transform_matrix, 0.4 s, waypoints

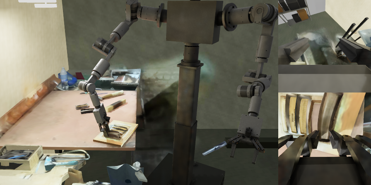R 564 -361 43, -25 11 -96, 92 35 -19, 28. L 694 488 218, 74 1 -68, 3 -100 2, 74. Base. Head -17 60. Camera 1685 569 852, -80 -49 -34, -52 86 0
right matrix: -0.318 0.916 -0.245 0.564 0.930 0.352 0.107 -0.361 0.185 -0.194 -0.964 0.043; gripper: 0.028
left matrix: 0.675 0.025 0.737 0.694 0.030 -1.000 0.007 0.488 0.737 0.018 -0.676 0.218; gripper: 0.074
base: 0.000 0.000 0.000
head: -0.301 1.049

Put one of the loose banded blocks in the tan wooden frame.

right matrix: -0.350 0.936 -0.045 0.564 0.927 0.353 0.127 -0.362 0.135 0.003 -0.991 0.039; gripper: 0.023
left matrix: 0.674 0.023 0.738 0.694 0.029 -1.000 0.005 0.488 0.738 0.018 -0.675 0.216
base: 0.000 0.000 0.002
head: -0.298 1.047
